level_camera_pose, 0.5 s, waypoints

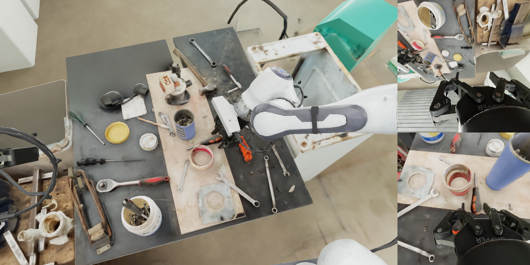R 70 819 395, -46 87 -19, -37 1 93, 58. L -375 462 187, -5 88 47, -99 0 -12, 88. Camera 843, 0 89 46, 100 0 0
R518705349454587481463501593058 L406615297495588547401500488088

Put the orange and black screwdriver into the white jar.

R515709351453586482464500593058
